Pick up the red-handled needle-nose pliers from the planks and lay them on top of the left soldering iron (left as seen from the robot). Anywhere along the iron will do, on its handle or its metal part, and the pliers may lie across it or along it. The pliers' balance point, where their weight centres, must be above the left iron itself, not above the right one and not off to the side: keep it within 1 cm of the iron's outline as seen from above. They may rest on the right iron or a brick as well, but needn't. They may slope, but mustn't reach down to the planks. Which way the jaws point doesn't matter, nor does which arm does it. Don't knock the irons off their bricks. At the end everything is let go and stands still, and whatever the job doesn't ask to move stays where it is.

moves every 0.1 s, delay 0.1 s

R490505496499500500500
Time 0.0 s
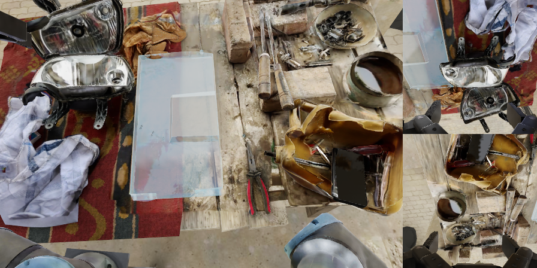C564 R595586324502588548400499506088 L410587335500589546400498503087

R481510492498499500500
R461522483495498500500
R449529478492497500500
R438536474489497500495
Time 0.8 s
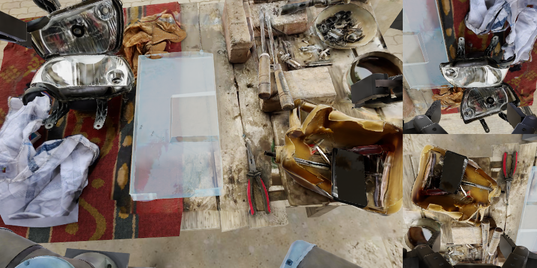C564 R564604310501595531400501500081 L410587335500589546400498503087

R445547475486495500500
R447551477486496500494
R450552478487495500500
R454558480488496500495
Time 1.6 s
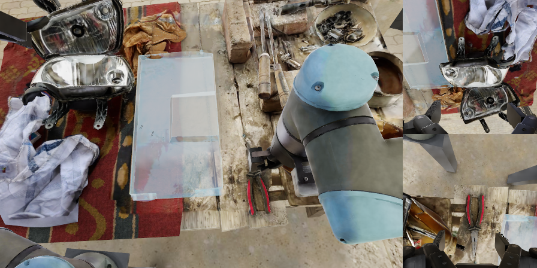C564 R529647294500600501401500490071 L410587335500589546400498503087

R486573494
R493567496
R496558498
R499539499
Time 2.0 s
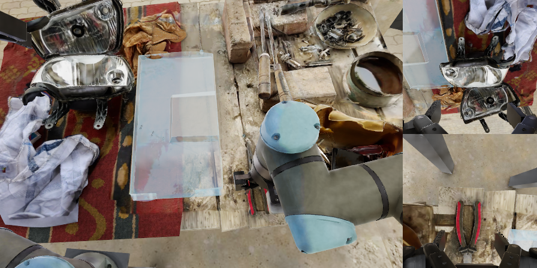C564 R525671293500600500401500489071 L410587335500589546400498503087

R500527499
R500511500
R500505500
hold
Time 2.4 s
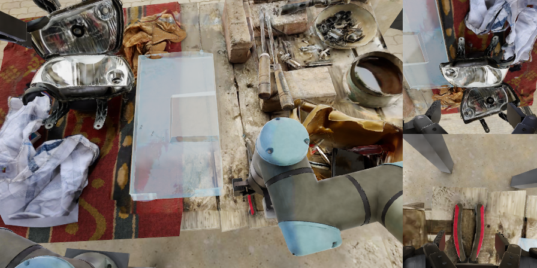C564 R525678292500600500401500489071 L410587335500589546400498503087

hold
R500509502
R500518503
R501526502
R501526501
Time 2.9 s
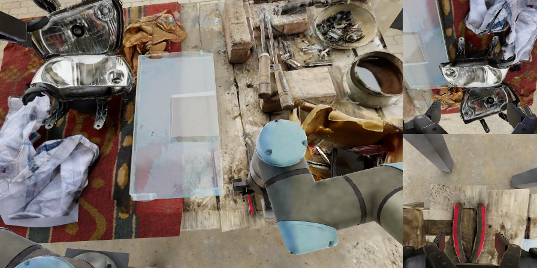C564 R525683293500600500401500489071 L410587335500589546400498503087

R500520500
R500513500
R500505499500500500460
R500502499500500500460
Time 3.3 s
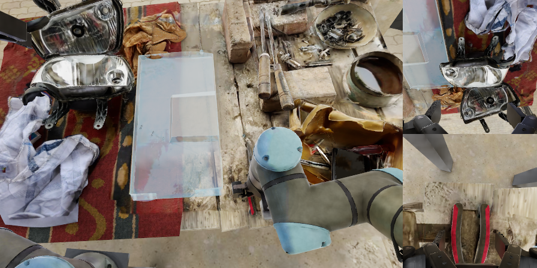C564 R525688293500600500401500489071 L410587335500589546400498503087

R500500499500500500460
R500500500500500500460
R500500500500500500460
R500500500500500500460
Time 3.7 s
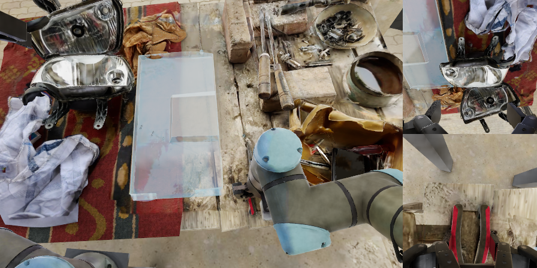C564 R525688293500600500401500489052 L410587335500589546400498503087

R500488500500500500460
R500477500
R500452508501496501490
R501437514500492502490
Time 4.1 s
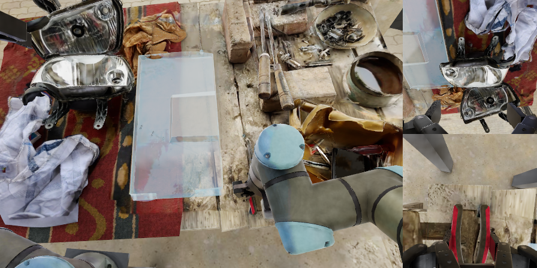C564 R525681293500600499401500488052 L410587335500589546400498503087

R507432532501481503490
R512440544500474504490
R518458560500466505490
R520468566500463505490
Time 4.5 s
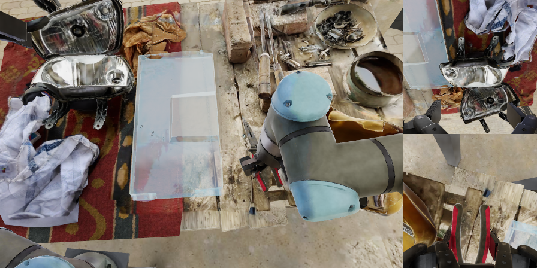C564 R529659308496600499408496460052 L410587335500589546400498503087

R523484570500459505490
R524490570500459505490
R525498571499459506490
R525501572500459506490
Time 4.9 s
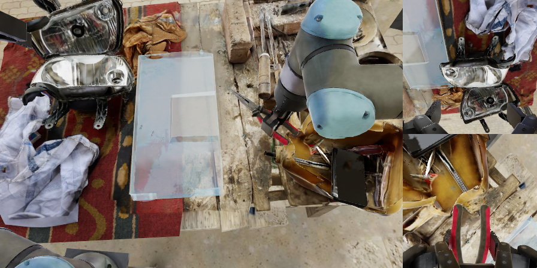C564 R537654333490599495440490420052 L410587335500589546400498503087

R525505573500461506490
R524507572500463505490
R521511564500471504490
R519513555500477503490
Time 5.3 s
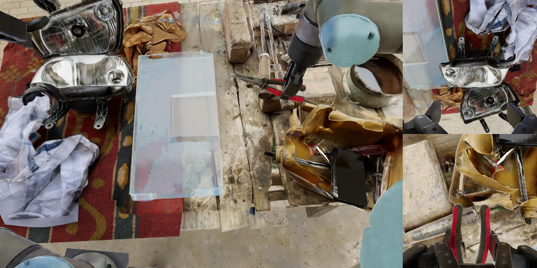C564 R545656359487599490483488402052 L410587335500589546400498503087

R513512537500487502490
R509509525500492501490
R503505509
R501502504
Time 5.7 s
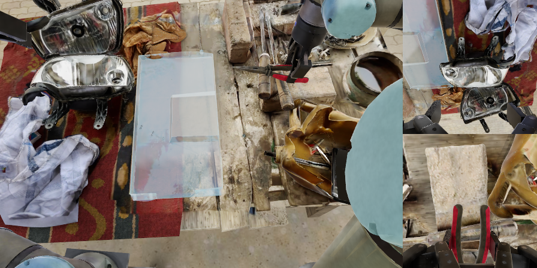C564 R549660370487598488496488401052 L410587335500589546400498503087

hold
hold
R499504499500501499490
R498508498
R498512498500500498490
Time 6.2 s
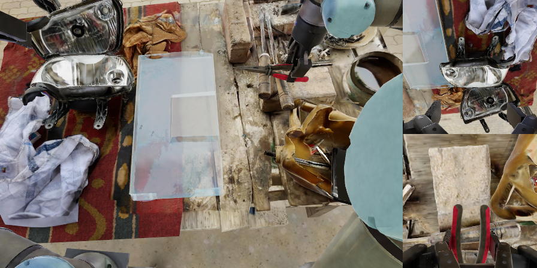C564 R549660370487599488496488401052 L410587335500589546400498503087

R499513499
R500510499
R500507499
R500504499
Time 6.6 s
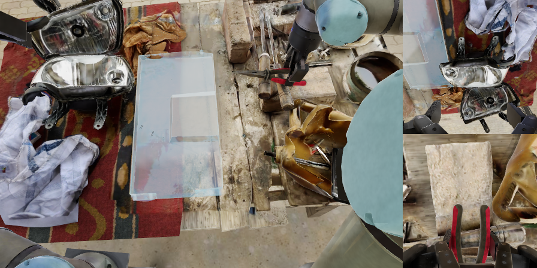C564 R548664369489599489496488401052 L410587335500589546400498503087

R500502500
hold
hold
hold
R500501500500500500518
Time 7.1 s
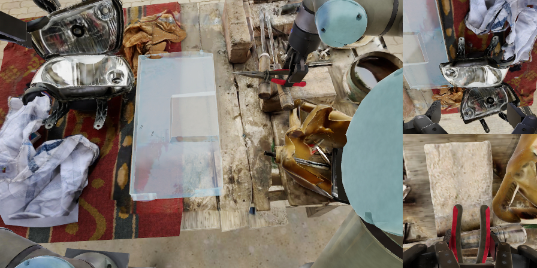C564 R548664369489599488496488401052 L410587335500589546400498503087

R500501500500500500518
R500501500500500500518
R500501500500500500512
hold
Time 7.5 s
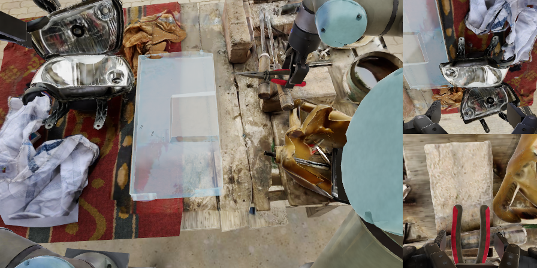C564 R548664369489599489496488401070 L410587335500589546400498503087

hold
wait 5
R501487501500500500518
R503475502500500500518
R505452504500500500517
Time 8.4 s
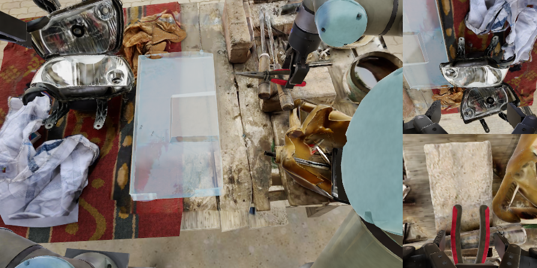C564 R548661370489599488496488401083 L410587335500589546400498503087

R507439506
R508437507
R507444506
R505468503
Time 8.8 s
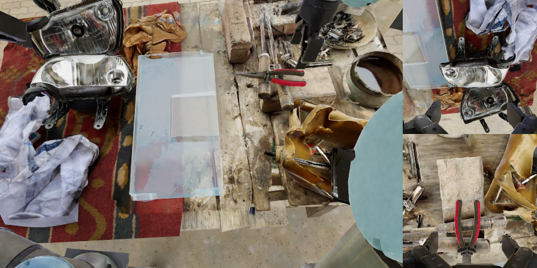C564 R551641372489599488496487401088 L410587335500589546400498503087

R502484501
hold
hold
hold
hold
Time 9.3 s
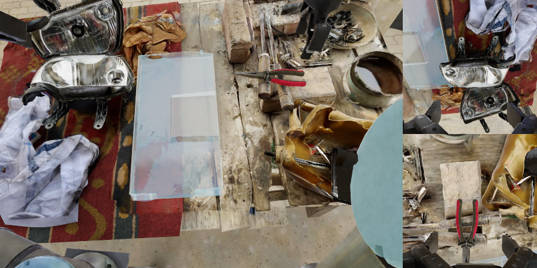C564 R551637372489599488496488401088 L410587335500589546400498503087

hold
hold
hold
hold
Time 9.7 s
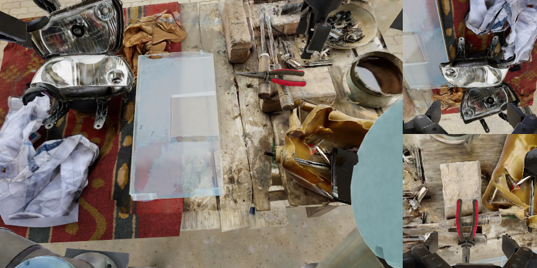C564 R551637372489599488496488401088 L410587335500589546400498503087

hold
hold
hold
hold
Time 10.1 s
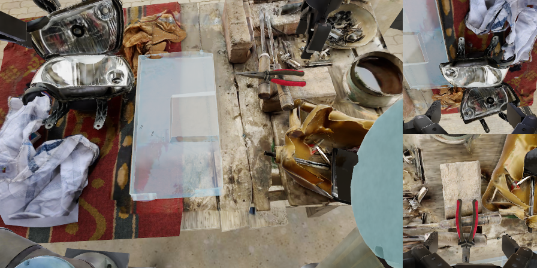C564 R551637372489599488496488401088 L410587335500589546400498503087

hold
hold
hold
hold
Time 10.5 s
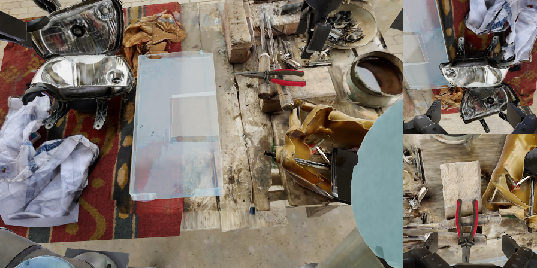C564 R551637372489599488496488401088 L410587335500589546400498503087

done
